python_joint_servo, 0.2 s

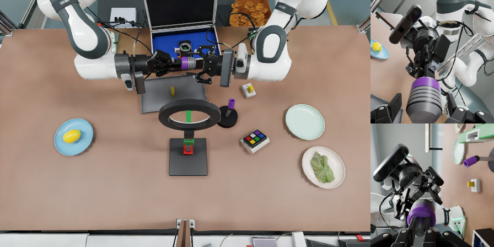R joints 34 1 1 -132 101 114 -43, 370 -18 357, -16 97 -16, 2 -16 -99, 17. L joints -55 3 22 -132 -99 110 89, 365 23 349, -21 -97 -15, -72 5 69, 72. Camera 820 19 943, -33 -1 -94, 0 100 -1
right.servo_j([0.585, 0.025, 0.014, -2.306, 1.768, 1.984, -0.750])
right.gripper.move(0.017)
left.servo_j([-0.966, 0.058, 0.378, -2.306, -1.722, 1.916, 1.549])
left.gripper.move(0.072)

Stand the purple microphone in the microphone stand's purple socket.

right.gripper.move(0.000)
left.servo_j([-0.964, 0.066, 0.381, -2.302, -1.726, 1.899, 1.562])
